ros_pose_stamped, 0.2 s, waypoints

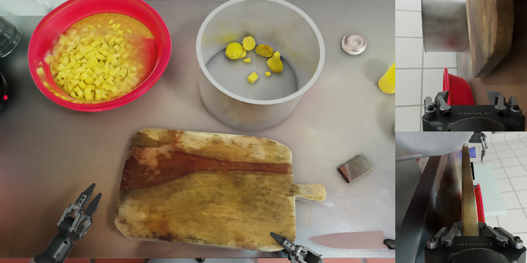R 177 -174 59, 59 80 -9, 15 0 99, 24. L 282 255 89, 89 -42 -18, -17 6 -98, 68. Camera 152 1 873, 34 1 -94, 0 -100 -1
right_pose: {position: {x: 0.1769, y: -0.1742, z: 0.0589}, orientation: {x: 0.274, y: 0.685, z: 0.652, w: 0.172}}
right_gripper: {position: 0.0243}
left_pose: {position: {x: 0.2821, y: 0.2550, z: 0.0886}, orientation: {x: -0.418, y: 0.645, z: -0.543, w: 0.339}}
left_gripper: {position: 0.0679}

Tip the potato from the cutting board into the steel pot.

right_pose: {position: {x: 0.1770, y: -0.1765, z: 0.0561}, orientation: {x: 0.265, y: 0.688, z: 0.651, w: 0.181}}
right_gripper: {position: 0.0432}
left_pose: {position: {x: 0.2821, y: 0.2550, z: 0.0986}, orientation: {x: -0.434, y: 0.632, z: -0.529, w: 0.364}}
left_gripper: {position: 0.0756}
